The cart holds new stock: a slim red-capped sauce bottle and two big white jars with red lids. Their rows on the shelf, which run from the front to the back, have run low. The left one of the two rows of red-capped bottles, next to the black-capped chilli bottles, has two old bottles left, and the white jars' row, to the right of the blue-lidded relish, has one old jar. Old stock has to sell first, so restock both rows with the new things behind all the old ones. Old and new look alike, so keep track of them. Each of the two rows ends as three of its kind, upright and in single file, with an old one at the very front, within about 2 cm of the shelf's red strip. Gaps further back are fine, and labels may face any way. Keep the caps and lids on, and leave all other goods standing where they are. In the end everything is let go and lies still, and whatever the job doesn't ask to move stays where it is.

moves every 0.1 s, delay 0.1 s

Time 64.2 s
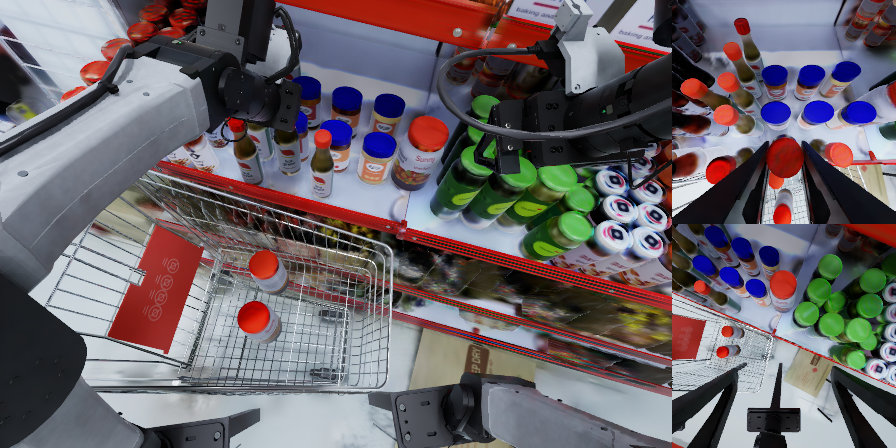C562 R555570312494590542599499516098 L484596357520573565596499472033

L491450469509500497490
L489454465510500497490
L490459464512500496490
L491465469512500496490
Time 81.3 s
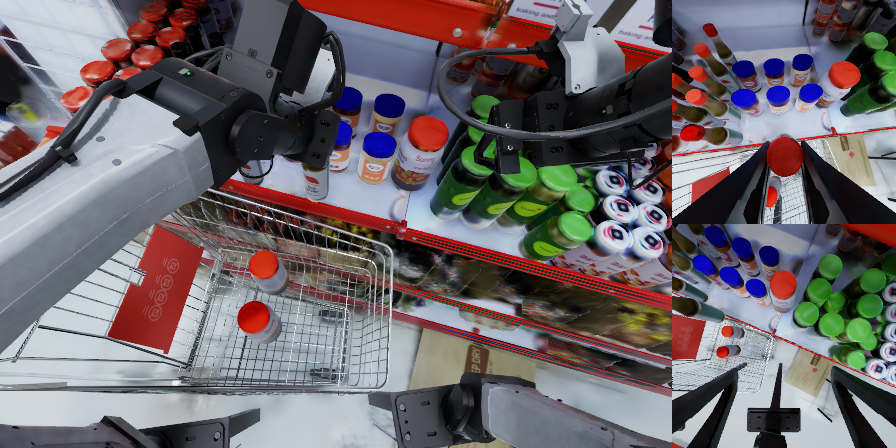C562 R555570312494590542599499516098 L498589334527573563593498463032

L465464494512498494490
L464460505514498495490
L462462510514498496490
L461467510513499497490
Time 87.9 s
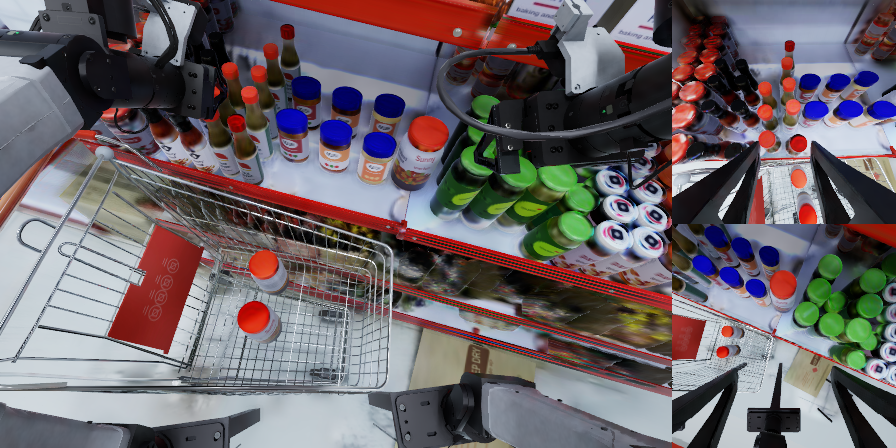C562 R555570312494590542599499516098 L458587355522566572596499471053

L533481490508508496500
L534480491508508496500
L537479490509508495500
L542480487509509495500
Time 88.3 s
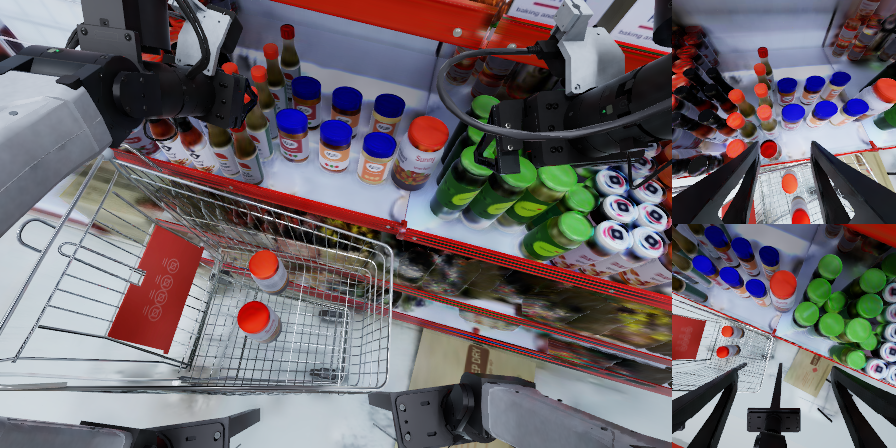C562 R555570312494590542599499516098 L469587352531563571592498462053

L547479486509509495500
L547477487509509495500
L543477488509508495500
L541482489508507496500
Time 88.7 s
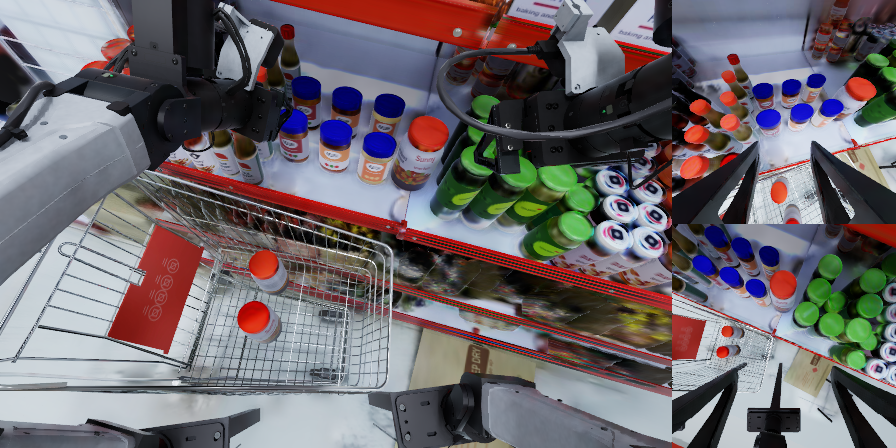C562 R555570312494590542599499516098 L484588349540559569588497452053

L541487490507507496500
L541490491507507496500
L542493492507507496500
L542496493506506497500
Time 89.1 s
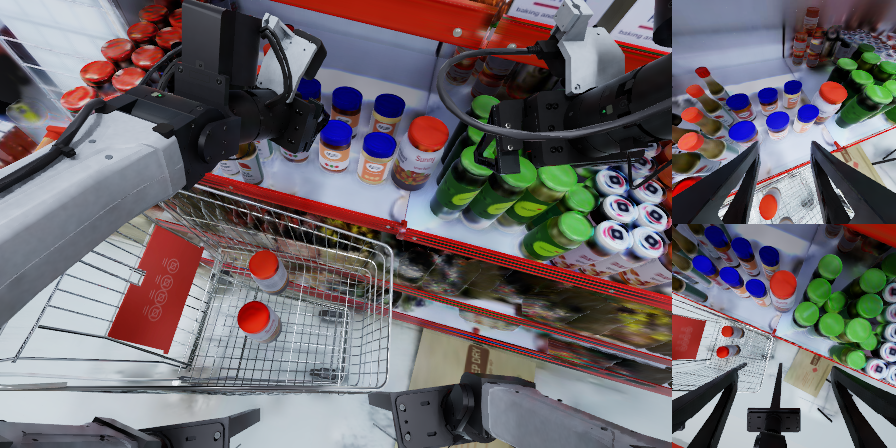C562 R555570312494590542599499516098 L499587345549555567582497443053

L541498495505506497500
L541496495505506497500
L541491496506506496500
L542486496508506496500
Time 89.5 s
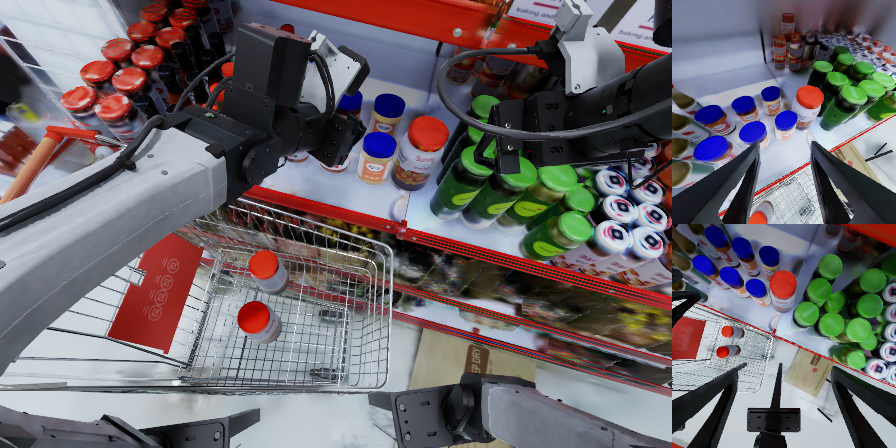C562 R555570312494590542599499516098 L513589341557552563576497435053

L544483496509507495500
L546480497509508495500
L546478498509509494500
L532478500508506495500
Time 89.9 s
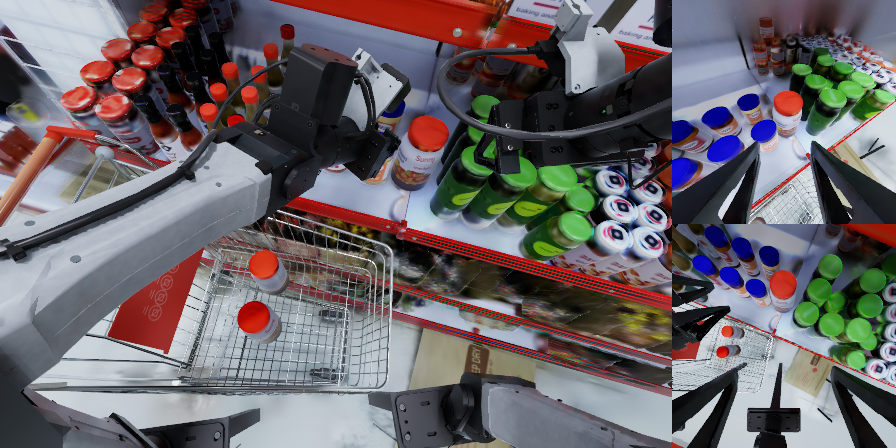C562 R555570312494590542599499516098 L527591338564549559569498428053

L529489508506504497500
L529498515505504498500
L534505521504504499500
L525503515503503500500
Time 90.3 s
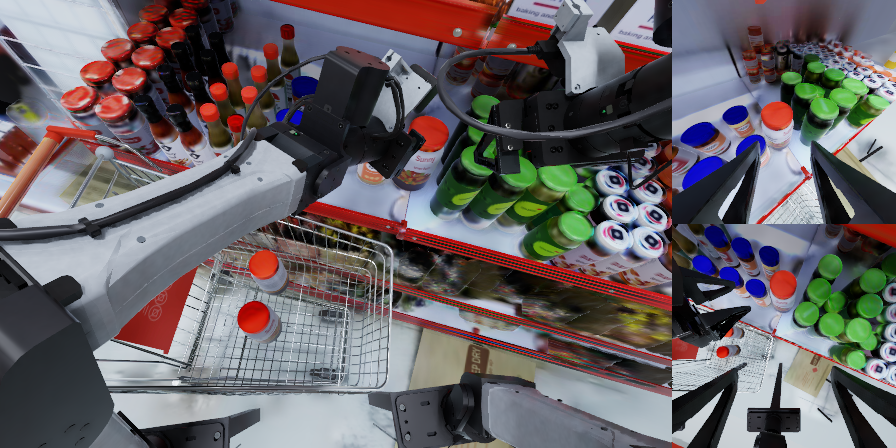C562 R555570312494590542599499516098 L536592341567546558566498425053

L518505514501502501500
L511503516501501501500
L508505519500500502500
L506512515498500504500
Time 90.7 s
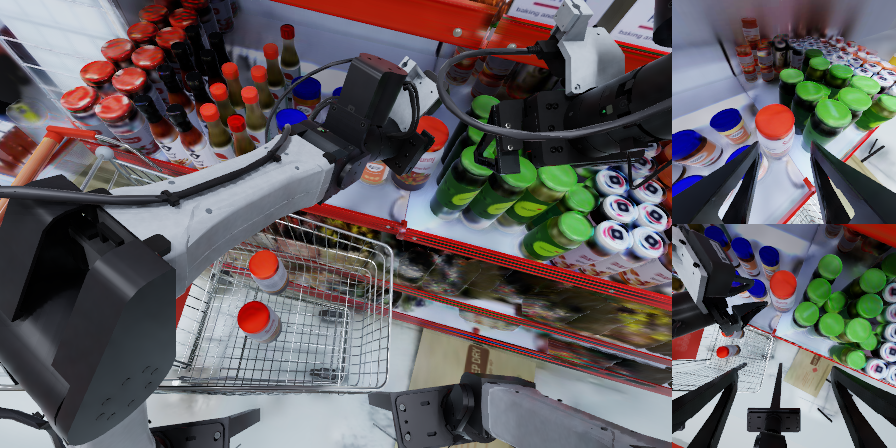C562 R555570312494590542599499516098 L542598346568547557565498424053

L503511510498500504500
L501508509498500503500
L500504509499499503500
L500501510
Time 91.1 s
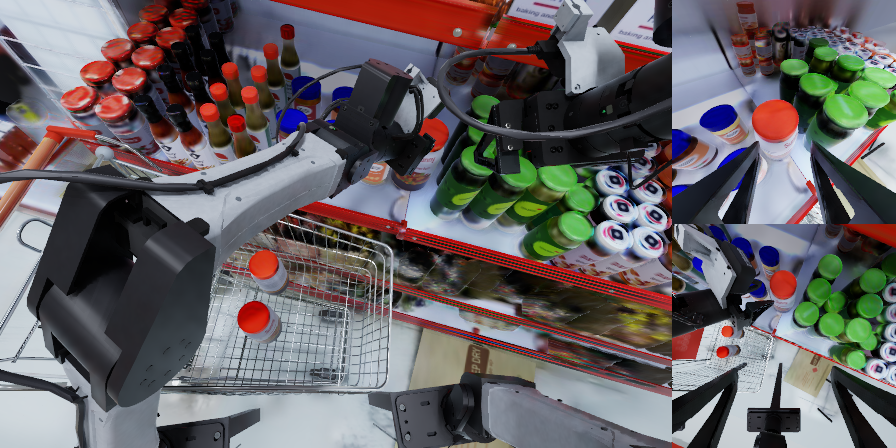C562 R555570312494590542599499516098 L544603349566551555565498424053

L499501509
L498502509
L497502510500499502500
L497502511500498502500
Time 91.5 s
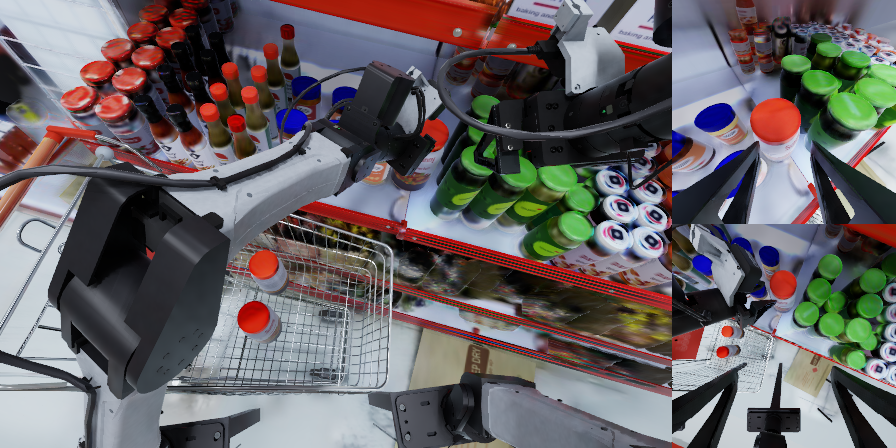C562 R555570312494590542599499516098 L545606350566552554565497424053

L497499510
L496497507
L496495506
L496494506
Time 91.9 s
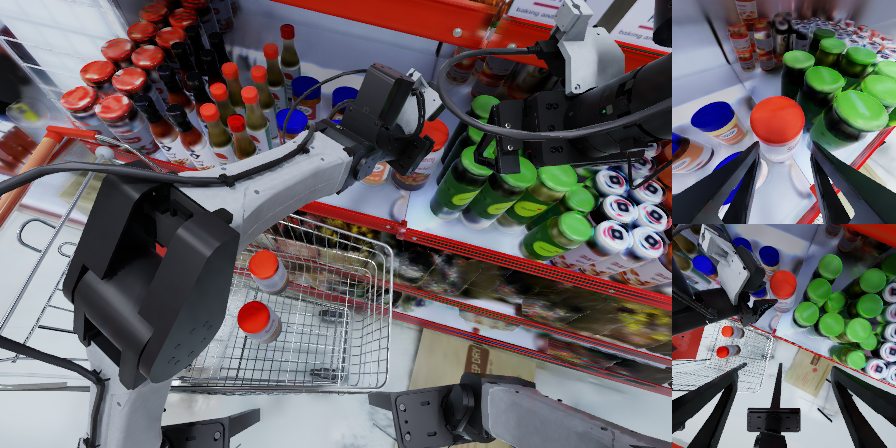C562 R555570312494590542599499516098 L545608351566553554565497424053

L496494506
L496494506
L496495505
L496495505
L496498503
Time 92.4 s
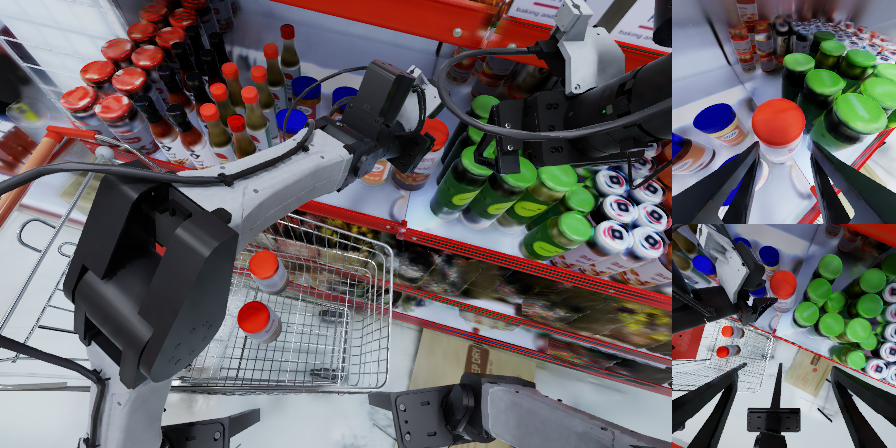C562 R555570312494590542599499516098 L545606352565553554565497424053

L497499502
L498499502
L498498502
L498498502
L498498502
L498498502
L498498502
L499498501
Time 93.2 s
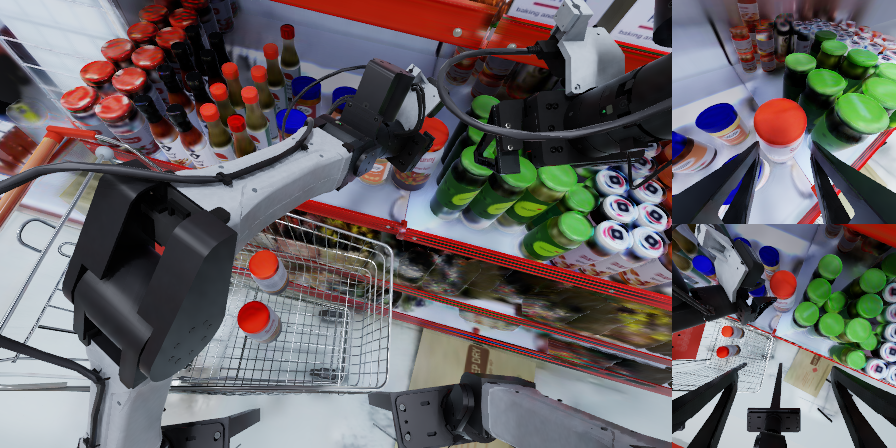C562 R555570312494590542599499516098 L545606352565553555565497424053

hold
hold
hold
L506500508502500500540
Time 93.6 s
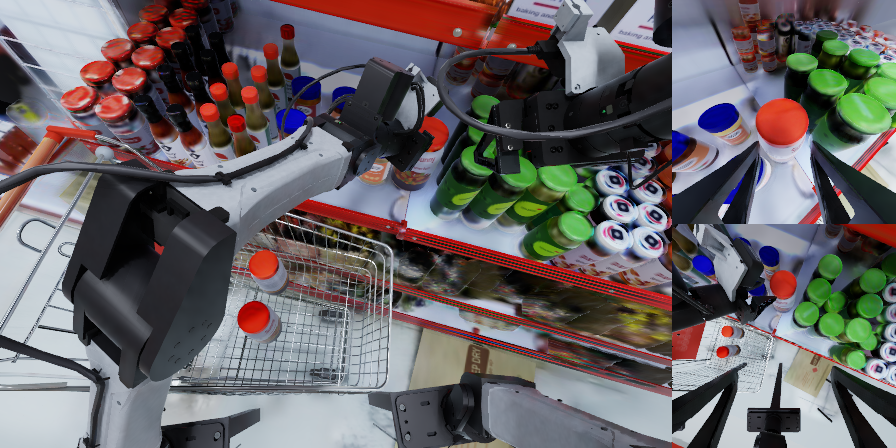C562 R555570312494590542599499516098 L544606352565553555566498425053

L513501516503499499540
L518508519502499500525
L517517515500499501505
L515519508
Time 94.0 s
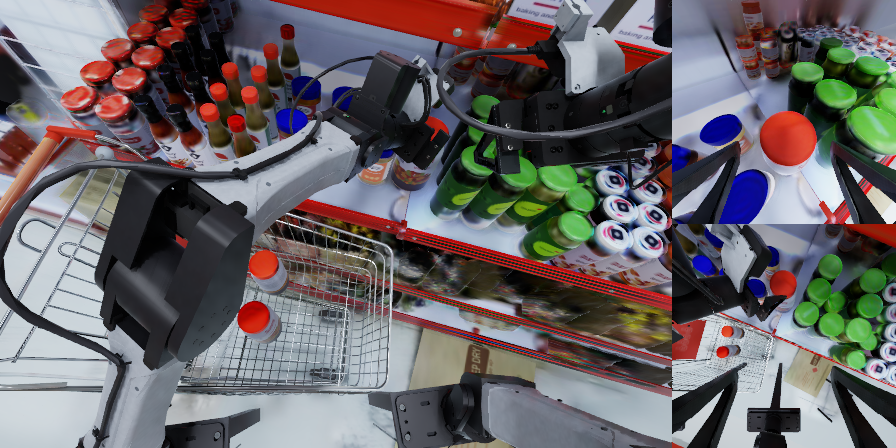C562 R555570312494590542599499516098 L548606358565550557567500425096

L513518503
L512513502
L512509502499501500500
L511509502
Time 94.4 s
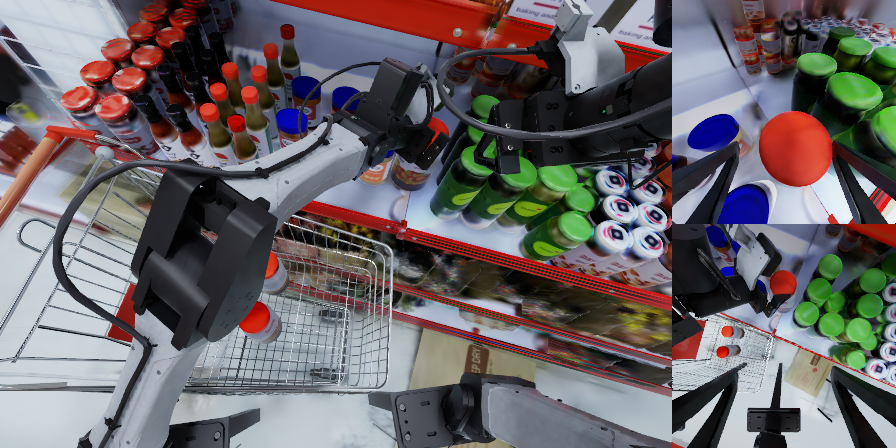C562 R555570312494590542599499516098 L550611362563552558567500426097

L509509500
L508511499498501500500
L508513499497501501500
L509515500497502501500
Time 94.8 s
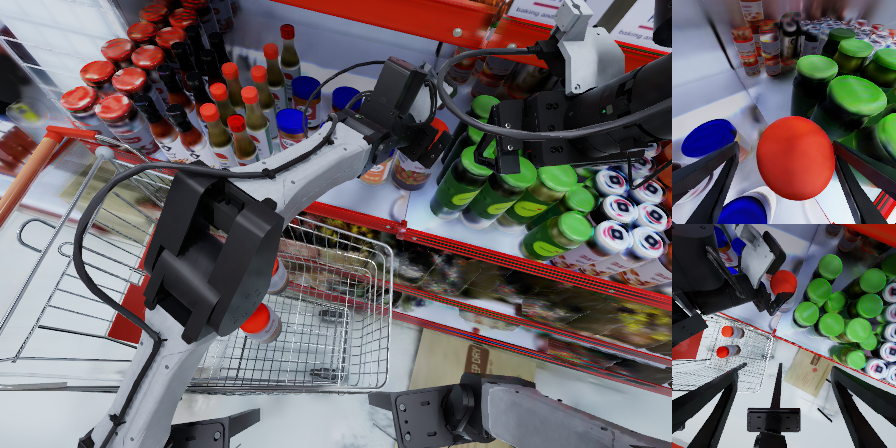C562 R555570312494590542599499516098 L552611363564551557567500426097

L508516498497501501500
L506516496497501501500
L505512494497501501500
L505507494
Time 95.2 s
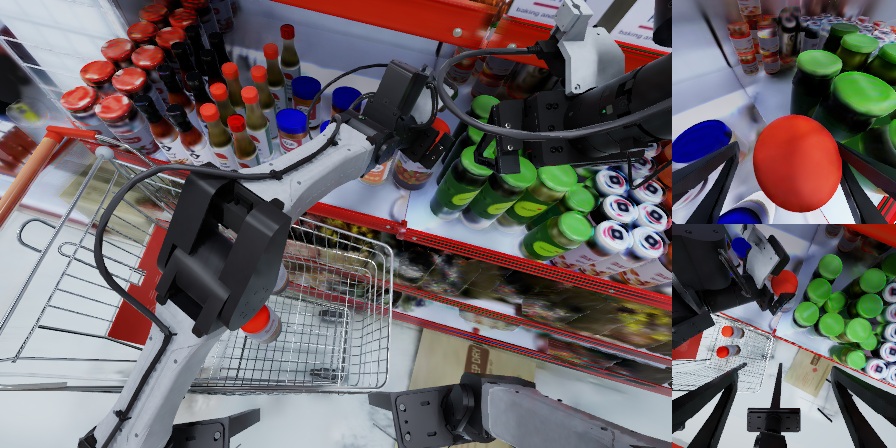C562 R555570312494590542599499516098 L553614364564552556566499425097

L506504494
L506504495
L505504495
L505504495
L506504495
L506504495
L506503495
L505504495
L505504495
L505503495
L506504495
L506504495
L506504495
L506504495
L505504495
L504504497
L503503497
L503504497
L503503497
L503503497
L503503497
L503503498
L505501498500500499500
L507498498
L508501497
L508504495
L506506495499500500500
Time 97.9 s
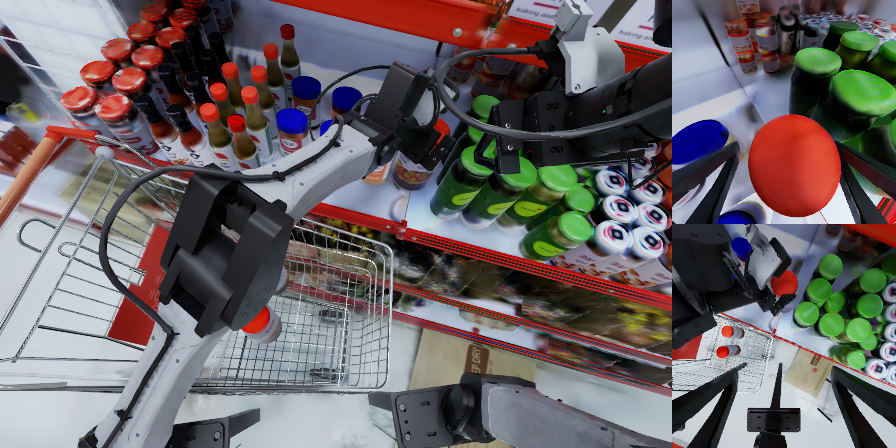C562 R555570312494590542599499516098 L554615363564553556566499425097

L504505497
L502505498
L502504499
L502503499
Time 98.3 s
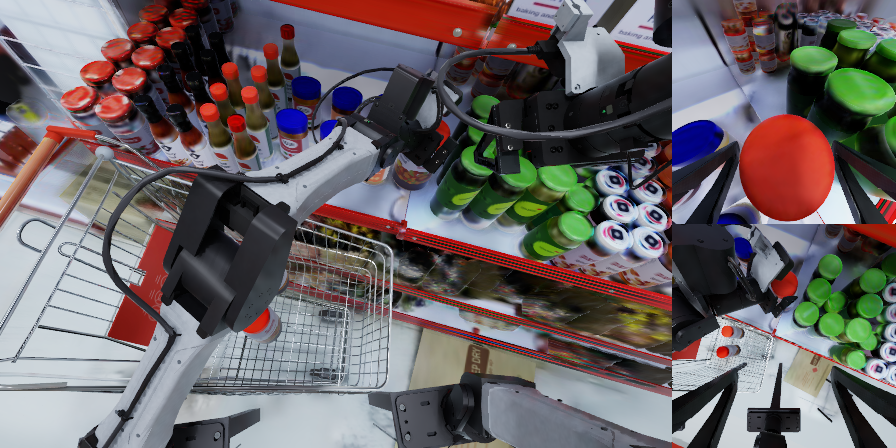C562 R555570312494590542599499516098 L555615363564553556566500425097

L502503499
L502503499
L502502499
L502501499
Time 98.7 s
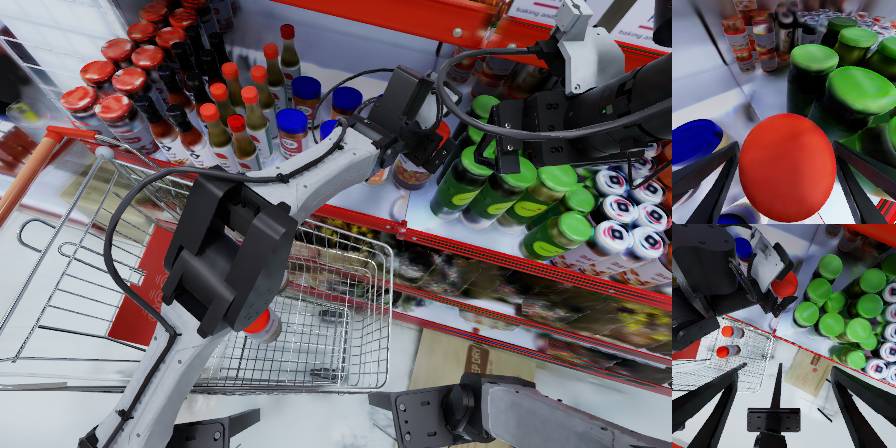C562 R555570312494590542599499516098 L555616363564553556566500425097

L502501498
L502501498
L502501499
L502501499
L502501499
L502501498
L502501498
L502501498
L502501499
L501501499
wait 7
L501501499500500500460
L500501500500500500460
L500501500500500500460
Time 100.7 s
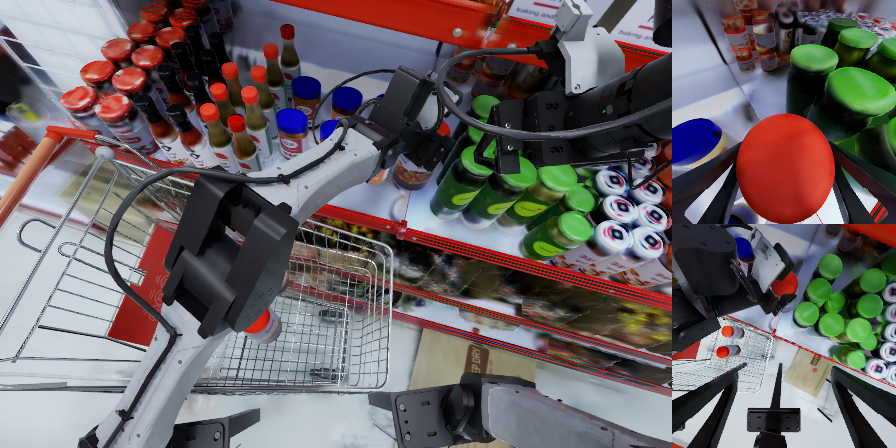C562 R555570312494590542599499516098 L555616362564553556566499425082

L500501500500501500460
L500501500500501500460
L502485502504501497490
L504469505508500494490
L506454508511500492490
L507438510515500489490
L508439510515500489490
L508439510515501489490
L508439510515501489490
L508439510515501489490
L507439510515500489490
L507439510515500489490
L507440510515500489490
L507440510514500489490
L507440510514500489490
L507440510515500489490
L507440510515500489490
L507440510515500489490
L507440510515500489490
L507440510514500489490
L507441510514500489490
L507442510514500489490
L507441509514500489490
L507441509514500489490
L507442509514500489490
L507442510514500489490
L507442510514500489490
L507441509514501489490
L507441509514501489490
L507442509514500489490
L507442509514500489490
L507441510514500489490
L507442509514501489490
L507441509514501489490
L507442509514501489490
L507442509514501489490
L507441509514501489490
L507442509514501489490
L507441509514501489490
L507442509514501489490
L507442509514501489490
L507442509514501489490
L507442509514501489490
L507442509514501489490
L507442509514501490490
L508443509514501490490
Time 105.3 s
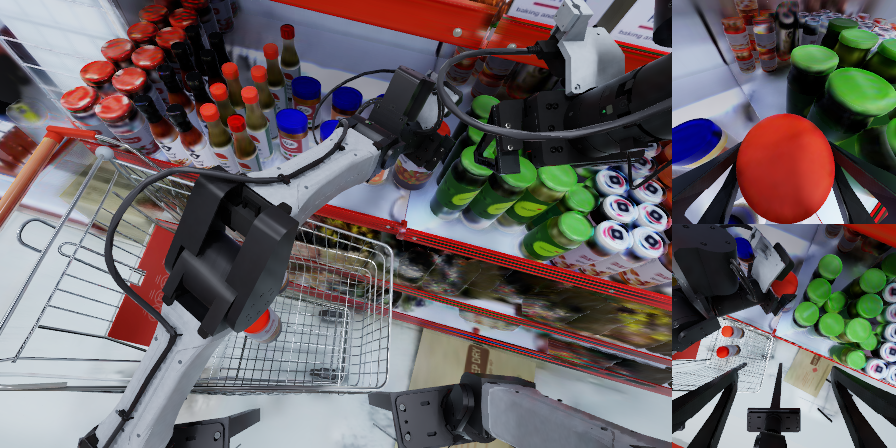C562 R555570312494590542599499516098 L555615363564553556566499425082

L508445508513501490490
L507449507513501490490
L506453506512500491490
L505455505511501492490
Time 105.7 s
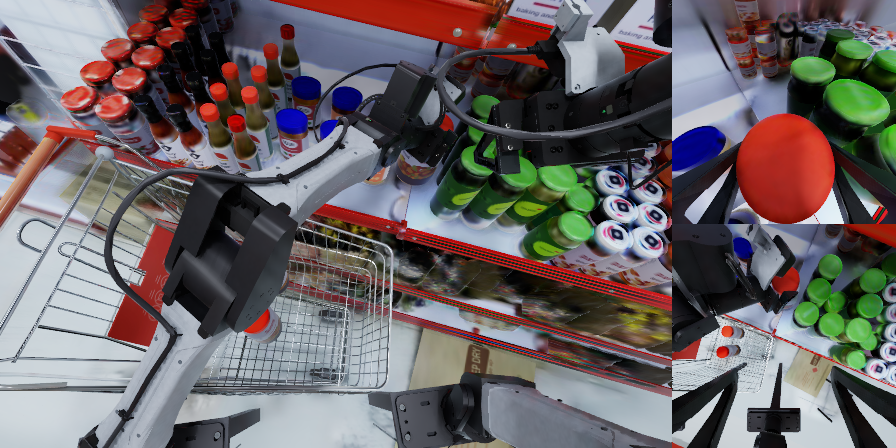C562 R555570312494590542599499516098 L556613363565550557566499425082

L504456505510501492490
L504456505510500492490
L505457505510501492490
L505457505510501492490
L504457505510501492490
L505456505510501492490
L500451499509500494490
L496446494507499495490
L491437483508499494490
L488431473509499493490
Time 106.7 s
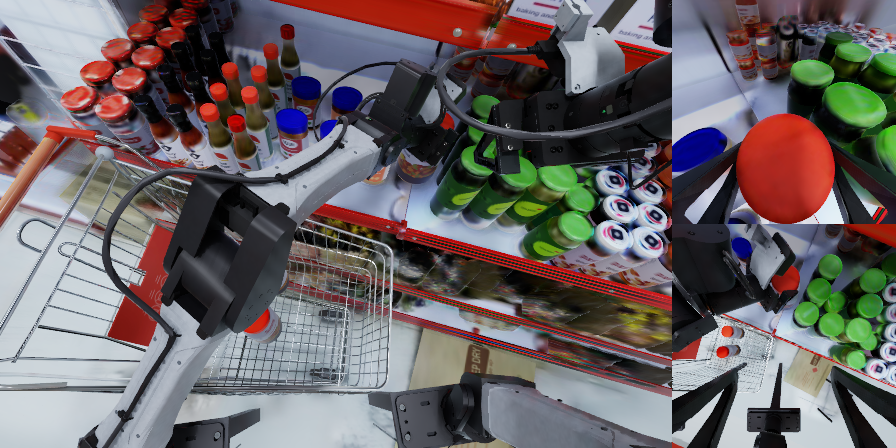C562 R555570312494590542599499516098 L555611363565550558567500425082

L490435474509499492490
L493440472509500492490
L494448469508500493490
L493459475507499494490
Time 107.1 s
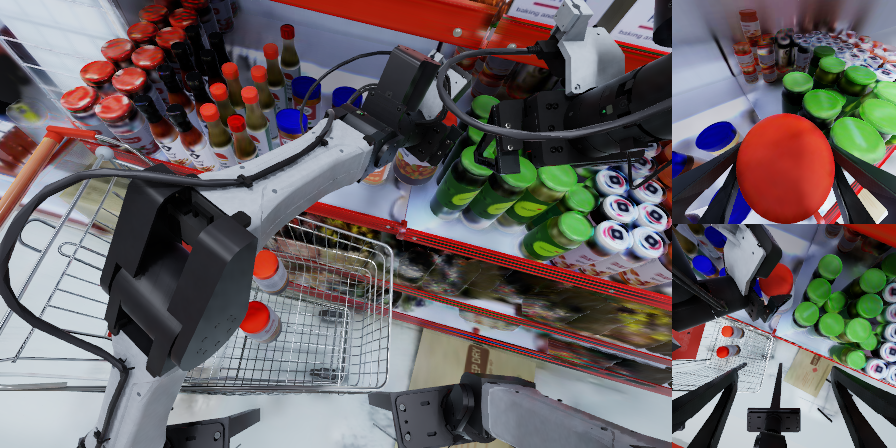C562 R555570312494590542599499516098 L551600354565549558567500426082

L486466475506499495490
L479468475506499495490
L479471479505499495490
L474471481506500495490
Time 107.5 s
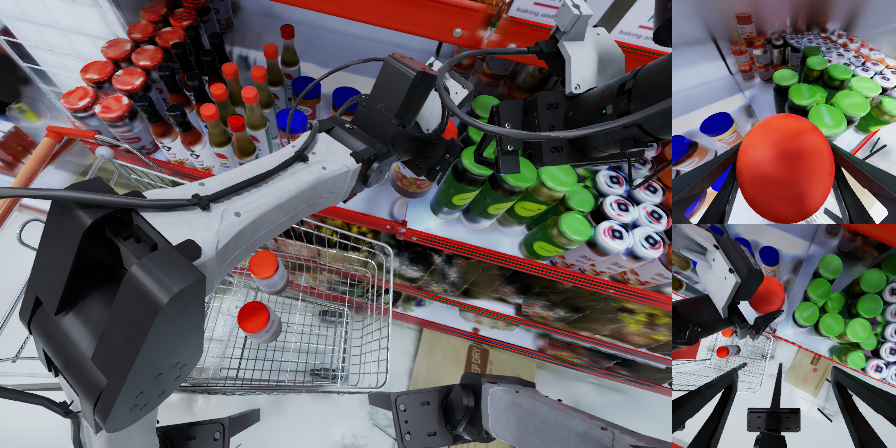C562 R555570312494590542599499516098 L547597343565551557566500425082

L470470485508501494490
L467474486508502495490
L462477489508502495490
L462478491509502495490
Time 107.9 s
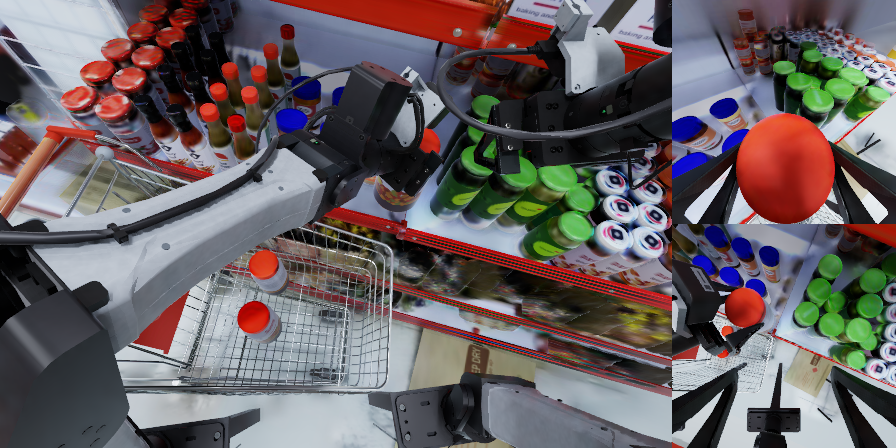C562 R555570312494590542599499516098 L537595336565552556566499425082

L467480492509502496490
L466480494508499496490
L465481497508497496490
L461483498508495496490
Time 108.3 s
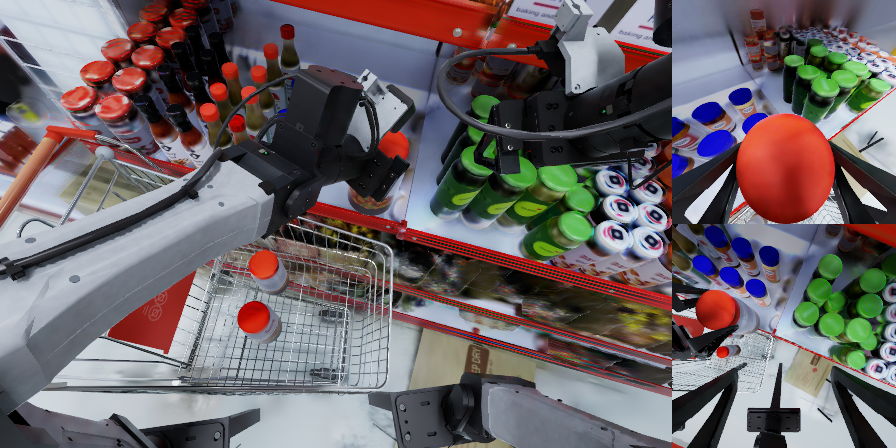C562 R555570312494590542599499516098 L525594333563551558568499427082

R493505499501497501500 L457485501507494496490
R487510498502494502500 L455487504507494496490
R482513497503491503500 L458487505507495497490
R478511498505489503500 L459490504507495498490
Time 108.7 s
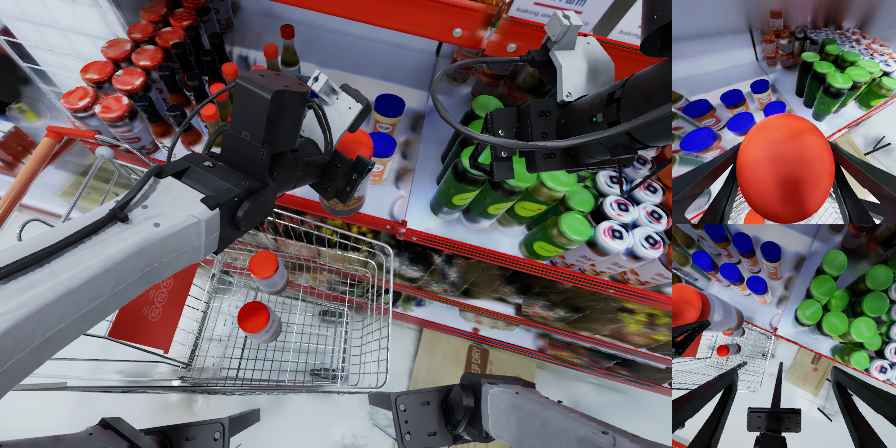C562 R554573311493591541598500517098 L510593332558551564574499433082

R477509500507488504500 L460492502506496498490
R477509500508488504500 L460495501505496498490
R473515499507486505500 L459498500503496499490
R468521498507484505500 L459501500502496500490
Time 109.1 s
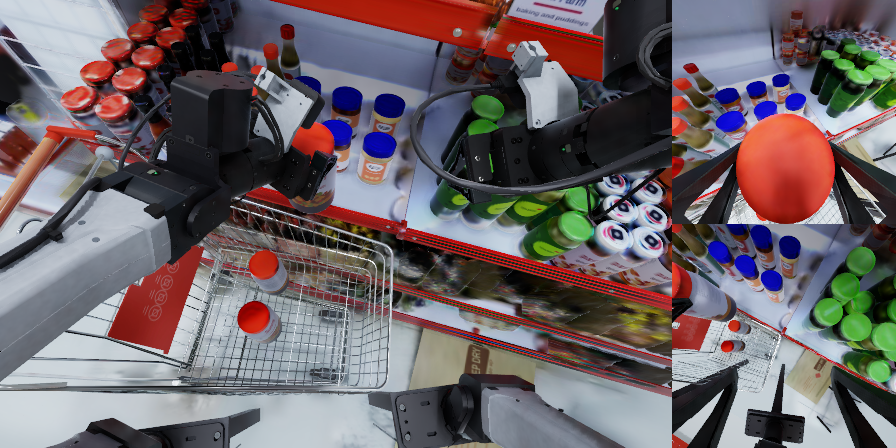C562 R548578309486589542596503527098 L496593333552550569580499440082

R464525498507483505500 L459503498501496500490
R474515501507487504500 L473505496
R474513502508487505500 L474506495500499500490
R472515502509486505500 L472506496500499500490
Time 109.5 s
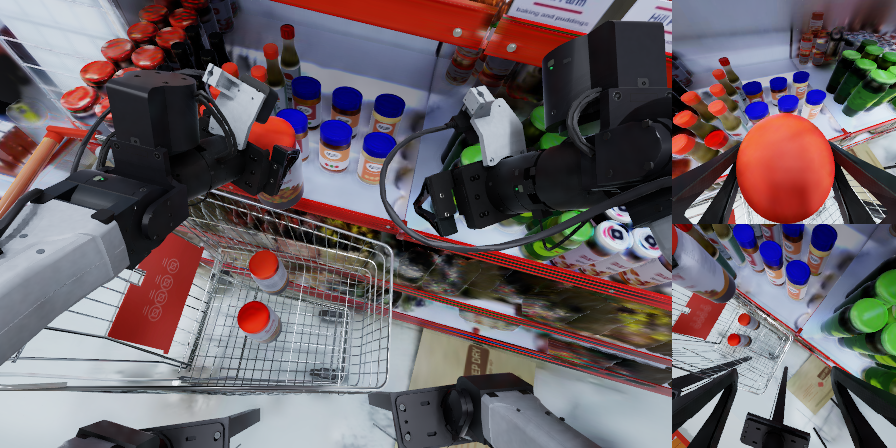C562 R539587306477588541591505540098 L482592334546550574585500447082

R465524497508483506500 L464506496500498500490
R474515499506487505500 L472505497
R474513501507488505500 L471505498500498501490
R471515502508486506500 L472507497499498500490
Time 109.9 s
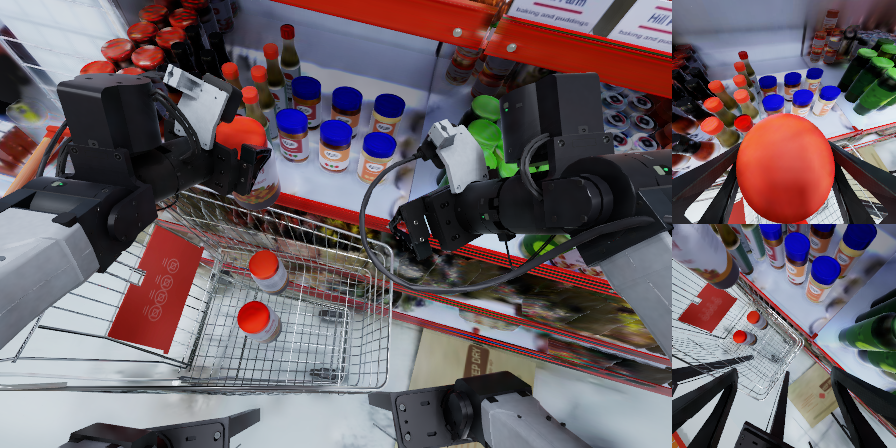C562 R532595304468586540585507552098 L471592334541550576588500453082

R464524496507483506500 L466509496499497500490
R464527496506483507500 L459510497498495500490
R464525498507483507500 L459510497498495500490
R464524499508483507500 L463510497498496500490
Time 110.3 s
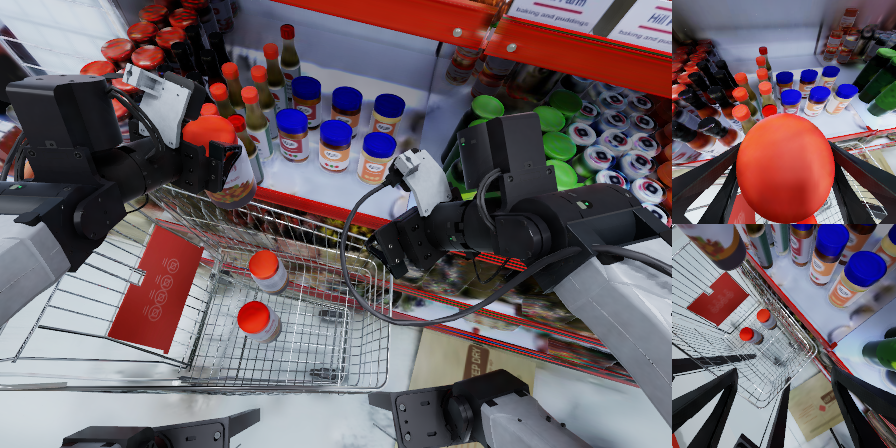C562 R523605301459584536576510564098 L459593335534551579592500460082

R471515501507487506500 L477509496
R471517501507487506500 L481508497499501499490
R470520501506486507500 L482509497499501499490
R466528496505483507500 L478509498498500498490
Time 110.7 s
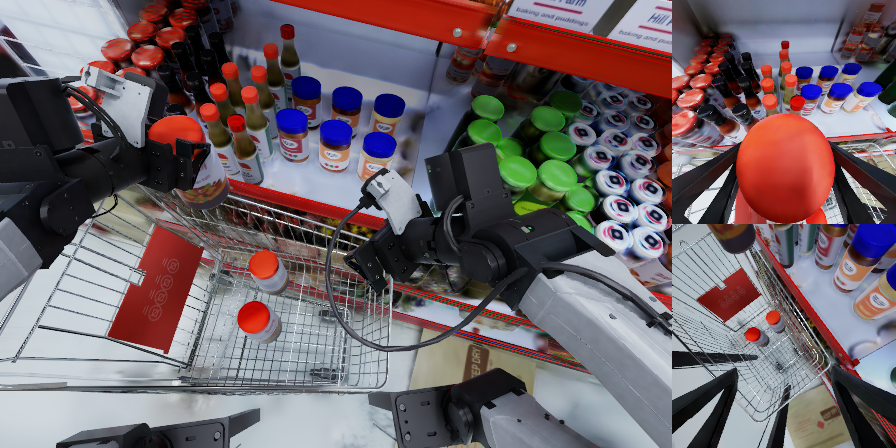C562 R516613300451581534567510574098 L448594335528552581595500468082

R472520497504487506500 L482509498
R470517498506486507500 L486510499498500499490
R468516498508485508500 L490510500498501499490
R464524495507483508500 L490510500498501499490
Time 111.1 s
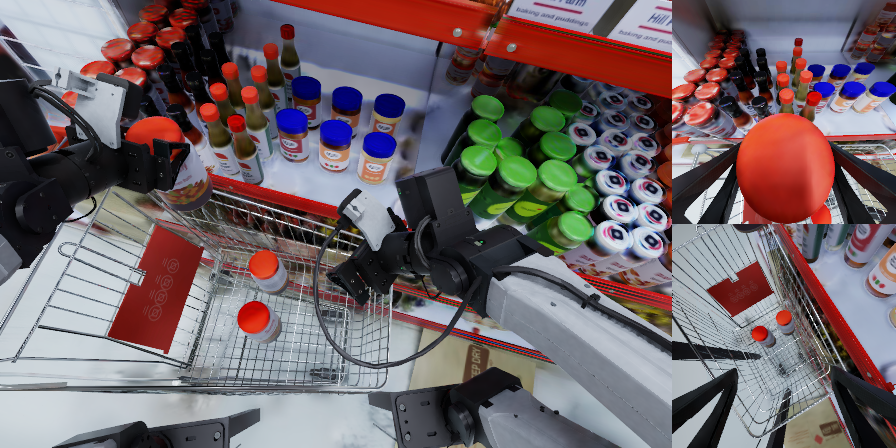C562 R508622298444578528556511582098 L440594335523553582596500473082

R463528493506482508500 L492509501498502499490
R462525495508482509500 L496509501498503499490
R461522496509482509500 L501508502498504498490
R461521496509482510500 L504508502499504498490
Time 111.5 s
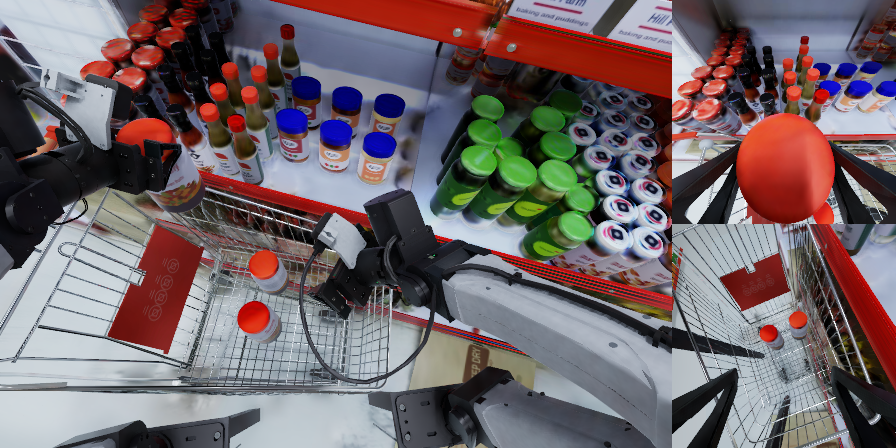C562 R499633294438576518542512590098 L437595334521553582597500475082

R460521496509481510500 L504507502499504498490
R462522495509481511500 L503507503499504498490
R460521495509481511500 L503507503499504498490
R459519496510481512500 L503507503499504498490
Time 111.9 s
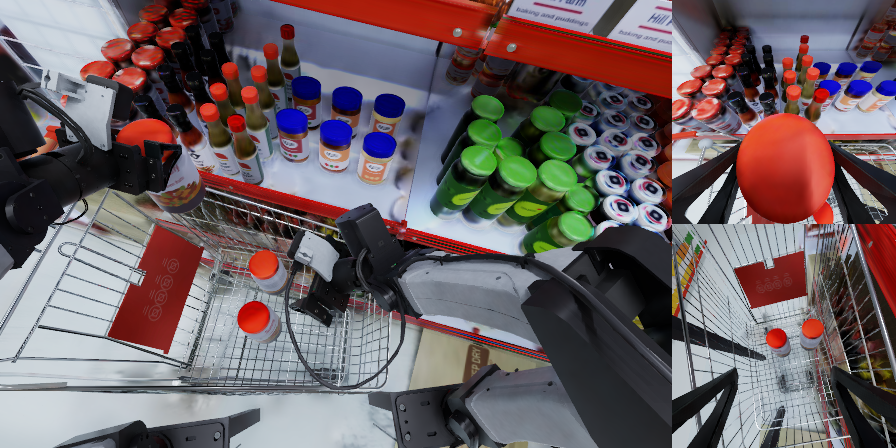C562 R490644292432572510526511596098 L437595334521553582597500475082

R458516498510481512500 L503507503499504498490
R460517501510481513500 L503507503499504498490
R462519501510480514500 L503506503499504498490
R468520498509481512500 L502504502
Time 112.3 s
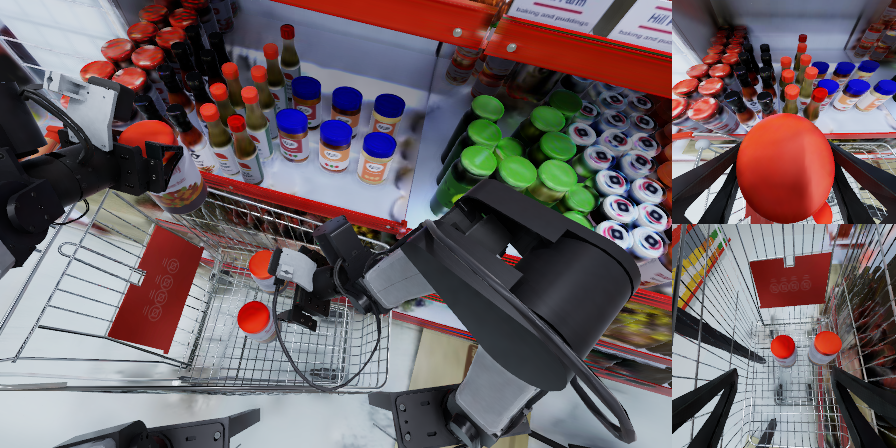C562 R480654290426568501509508599098 L438596334523554581596499473082

R474525494506486511500 L501500502
R476527493504491511500 L501497501
R479532493502494510500 L501497502
R484535494501496509500 L500498502
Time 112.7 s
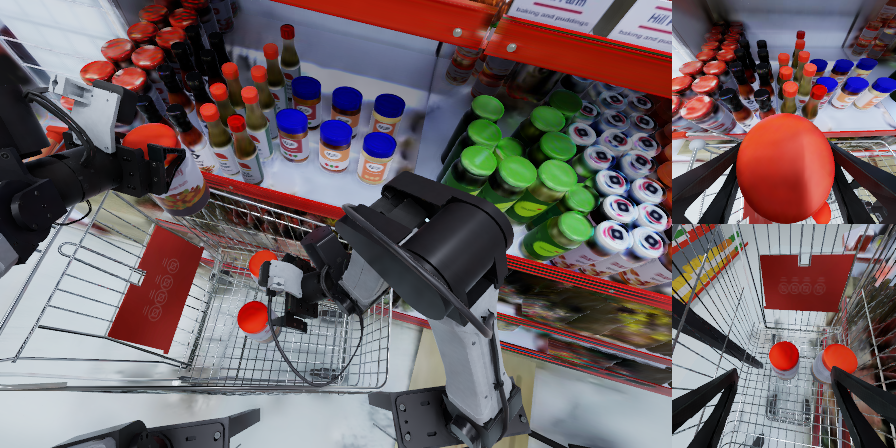C562 R474666289423563494497505600098 L438597334525555580596498472082

R488534497501498508500 L500498502
R491534499501499508500 L500498502
R493523498501499507500 L500498502
R495521497500499506500 L500498502
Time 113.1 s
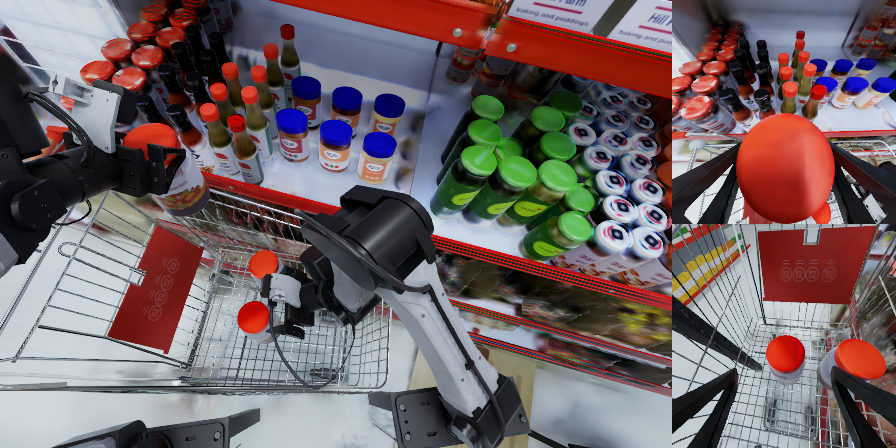C562 R472680288421561494496505600098 L438597334525554580596498472082

R496519497500499506500 L500498502
R497521496499499505500 L500497502
R500522494498499503500 L500497502
R500515493498499503500 L500496501
